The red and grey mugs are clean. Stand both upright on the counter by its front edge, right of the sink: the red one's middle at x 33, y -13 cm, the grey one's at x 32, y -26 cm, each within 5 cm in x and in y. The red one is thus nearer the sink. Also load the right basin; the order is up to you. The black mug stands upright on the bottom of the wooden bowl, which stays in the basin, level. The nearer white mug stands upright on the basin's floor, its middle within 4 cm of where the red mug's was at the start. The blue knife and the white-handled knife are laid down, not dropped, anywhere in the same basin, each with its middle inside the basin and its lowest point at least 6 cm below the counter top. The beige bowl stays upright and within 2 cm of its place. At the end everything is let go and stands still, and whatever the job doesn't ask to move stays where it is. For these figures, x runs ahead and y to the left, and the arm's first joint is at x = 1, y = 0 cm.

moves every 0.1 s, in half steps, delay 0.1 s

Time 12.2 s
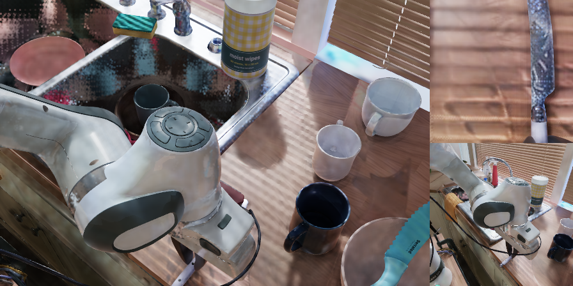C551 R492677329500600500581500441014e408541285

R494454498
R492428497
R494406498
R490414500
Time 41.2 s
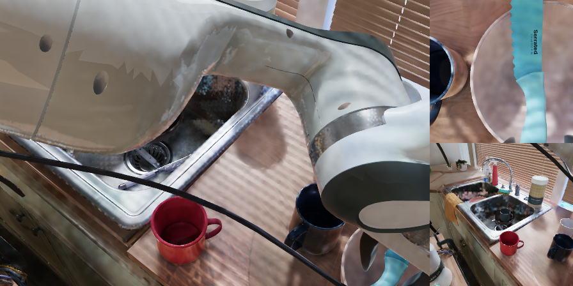C551 R556644309501600500574499433045e439546301

R527526507
R524524507
R524524507
R523524509
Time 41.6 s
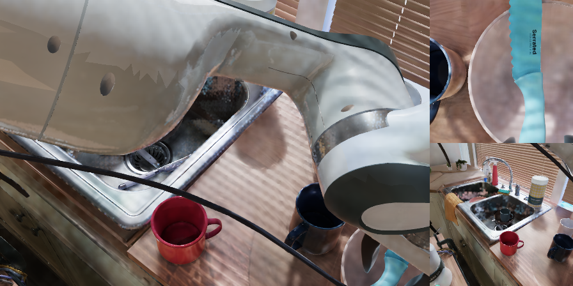C551 R556645309501600500574499433045e440546302

R521524505
R517522504
R509516501
R503506502
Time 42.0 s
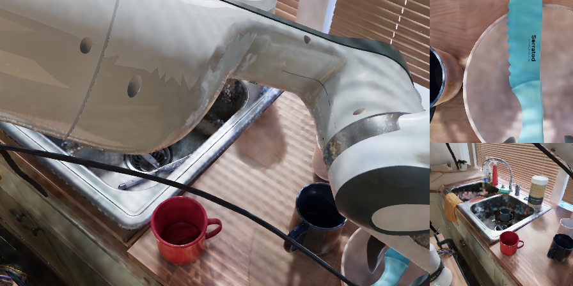C551 R559647310500600500575500434045e443548303

hold
R494492501
R493492500
R492494501
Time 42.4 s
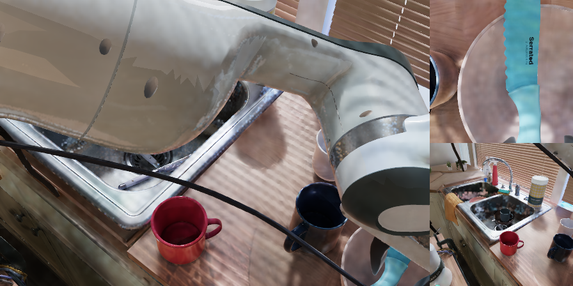C551 R560648310500600499575500434045e445549304

R490494500
R490494503
R490494503
R489496502
R490500500
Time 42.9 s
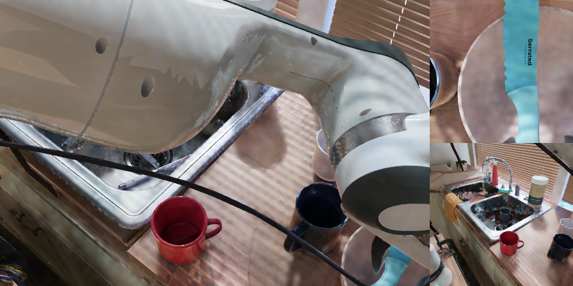C551 R560647310500600500576500434045e444548304

R491502499
R491504499
R496502499
hold
